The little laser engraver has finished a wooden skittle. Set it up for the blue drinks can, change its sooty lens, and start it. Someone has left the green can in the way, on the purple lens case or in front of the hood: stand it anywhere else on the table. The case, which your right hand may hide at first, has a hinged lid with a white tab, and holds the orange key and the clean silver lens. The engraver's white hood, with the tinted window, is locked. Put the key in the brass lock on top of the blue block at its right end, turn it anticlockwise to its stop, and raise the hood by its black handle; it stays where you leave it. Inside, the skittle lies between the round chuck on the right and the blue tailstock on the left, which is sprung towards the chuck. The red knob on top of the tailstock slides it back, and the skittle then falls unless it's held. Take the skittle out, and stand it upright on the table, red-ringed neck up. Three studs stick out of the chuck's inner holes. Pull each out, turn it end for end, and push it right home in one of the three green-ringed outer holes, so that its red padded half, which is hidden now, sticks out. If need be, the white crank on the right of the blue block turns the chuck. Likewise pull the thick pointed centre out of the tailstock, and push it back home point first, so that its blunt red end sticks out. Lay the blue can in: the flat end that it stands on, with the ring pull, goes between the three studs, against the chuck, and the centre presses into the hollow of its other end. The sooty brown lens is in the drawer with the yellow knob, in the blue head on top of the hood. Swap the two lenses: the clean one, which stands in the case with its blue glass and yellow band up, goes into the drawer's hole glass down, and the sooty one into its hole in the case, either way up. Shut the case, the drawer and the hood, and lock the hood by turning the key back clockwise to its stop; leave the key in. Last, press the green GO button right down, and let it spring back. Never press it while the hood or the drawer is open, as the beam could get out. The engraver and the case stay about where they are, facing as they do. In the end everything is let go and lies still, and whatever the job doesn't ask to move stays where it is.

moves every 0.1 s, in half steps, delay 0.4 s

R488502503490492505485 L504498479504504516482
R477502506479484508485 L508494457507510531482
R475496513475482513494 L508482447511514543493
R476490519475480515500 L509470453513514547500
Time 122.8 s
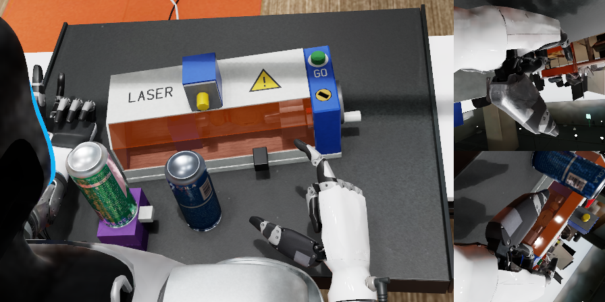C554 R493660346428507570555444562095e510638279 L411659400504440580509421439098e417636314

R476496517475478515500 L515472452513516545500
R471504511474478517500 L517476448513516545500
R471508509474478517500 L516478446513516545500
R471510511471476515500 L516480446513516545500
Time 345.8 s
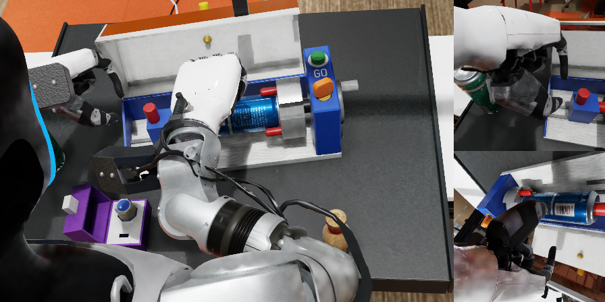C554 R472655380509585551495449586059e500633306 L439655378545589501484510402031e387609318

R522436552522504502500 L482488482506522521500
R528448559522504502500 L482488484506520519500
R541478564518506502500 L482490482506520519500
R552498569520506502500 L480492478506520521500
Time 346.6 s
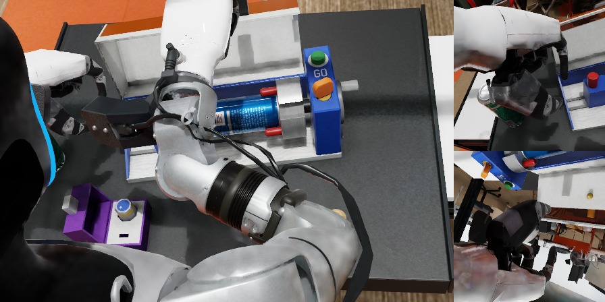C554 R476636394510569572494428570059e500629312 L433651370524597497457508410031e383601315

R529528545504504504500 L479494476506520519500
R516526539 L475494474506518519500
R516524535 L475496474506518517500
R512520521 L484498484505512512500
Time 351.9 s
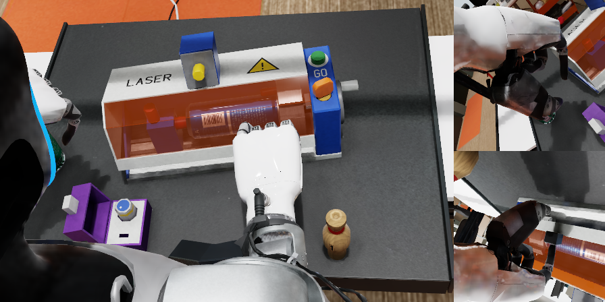C554 R487671362501578562484439577052e515636280 L423648357492600504428497431031e379590305

R503532486494500501500
R505532487492502501500
R505530487492502499500
R505524487494502501500
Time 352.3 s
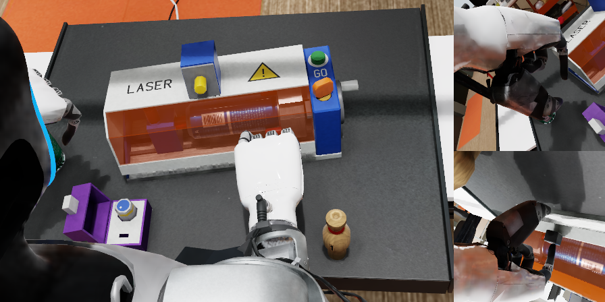C554 R487674361500579561483440578052e514636280 L423648357492600504428497431031e379590305

R503518490
R503514490
R503512490
R503512490
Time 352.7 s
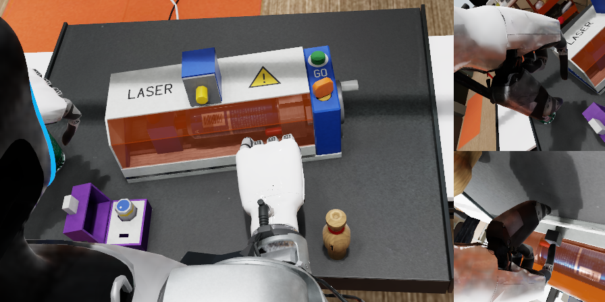C554 R487677361500580559482441579052e514636280 L423648357492600504428497431031e379590305

R503512490
R503510492
R503508494
R502504496
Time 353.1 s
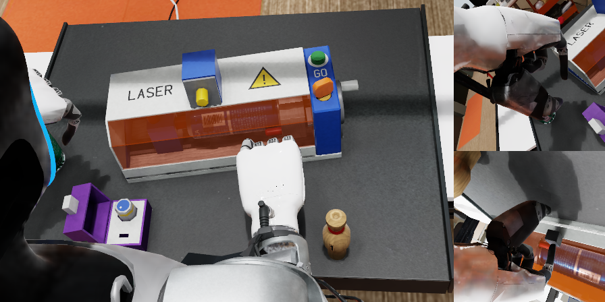C554 R487678361499580560483441579052e513636280 L423648357492600504428497431031e379590305

hold
hold
hold
hold
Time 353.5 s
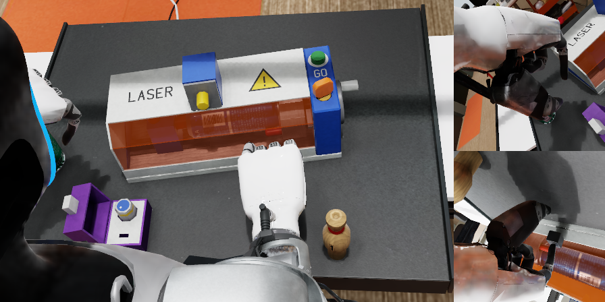C554 R487679360500581559483442580052e513637279 L423648357492600504428497431032e379590305

R499494488500498498482 L530504495502498504500
R499486476500494496482 L559506490507498505500
R498484466498492496493 L577506488509498509500
R494482477500494498500 L552504493509496507500
R487470493502486496500 L546516493509496507500
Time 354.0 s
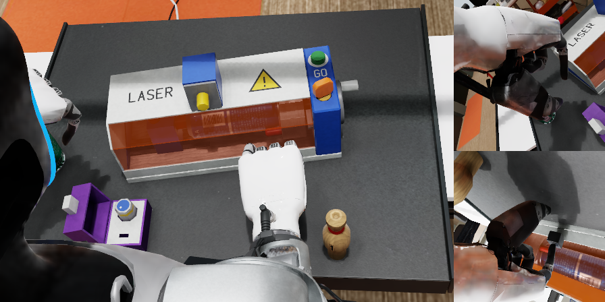C554 R487678360500581559483442580042e514636278 L424649357492600503429497430032e380592307

R488464501499480492500 L547532487509498509500
R484460504499472490500 L564540481511502509500
R481468506502478496500 L537526490511498507500
R481468508500478496500 L500536498511500505500
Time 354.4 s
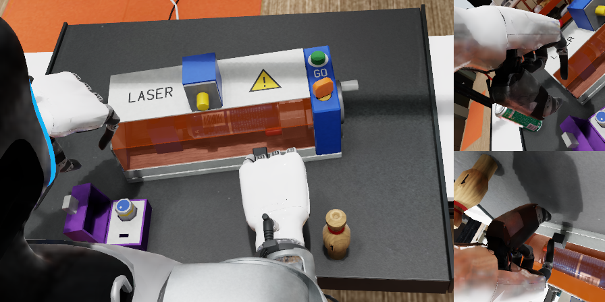C554 R488676355500582557479444580034e517634276 L435651355488599507430496429032e384600316

R483466512499476494500 L474554499509502505500
R485460514499474490500 L471568495508506503500e480534464
R484454518499470488500 L483568496508506501500e491538469
R482448520497464486500 L492564503508506501500
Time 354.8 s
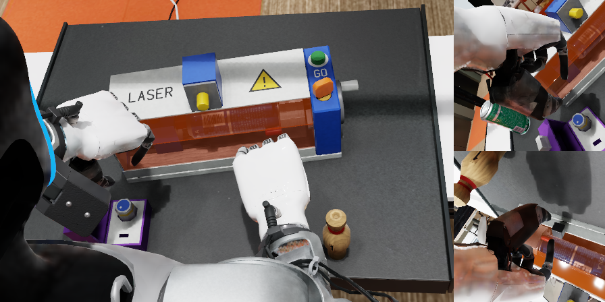C554 R486672355497583556466447577034e523629278 L443658352485598510430496429032e390609321

R480444520497460486500 L503532510510506499500
R480446518495460486500 L504516500504506502500
R480446518495460486500 L510500495502506500500
R480448520495460486500 L510498495
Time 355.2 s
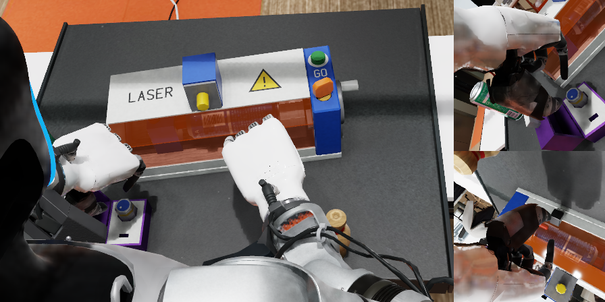C554 R484665358494584553447452570034e528623283 L438671351483598512430497429032e388613316

R482452520494462485500 L510498495
R488454521494464485500 L510498495
R490456521496464484500 L510498497
R490458523494464485500 L508498497
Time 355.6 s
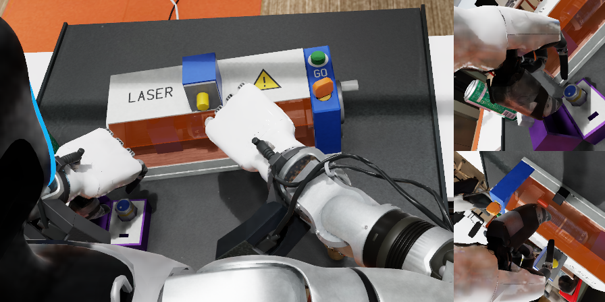C554 R480656361489587549426460555034e532614291 L437673352482597514429497429032e388615315

R490464521494464485500 L504498500
R488466519492464485500
R488470521492464485500
R486470524494464485500
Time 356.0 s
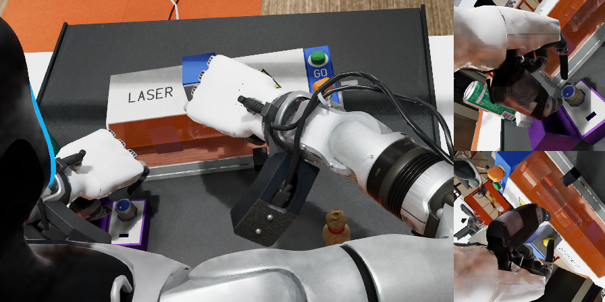C554 R477649364489589544411471536034e531607300 L438673351483597514428497430032e388615315

R489476525494466485500
R493480525494468485500
R498482520497480490500
R504492518498492496500
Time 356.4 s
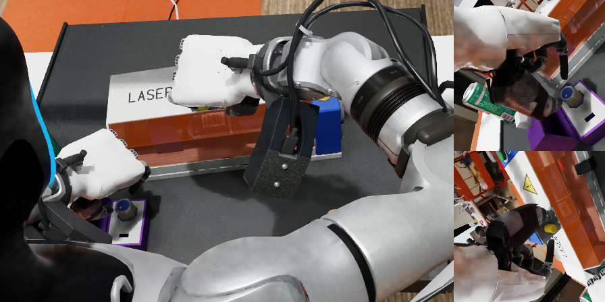C554 R473645367489592538402483513034e526601310 L438673351483597514428498431032e388615316

R502496516
R494492519502498504500
R494488521504498504500
R494488523504498502500
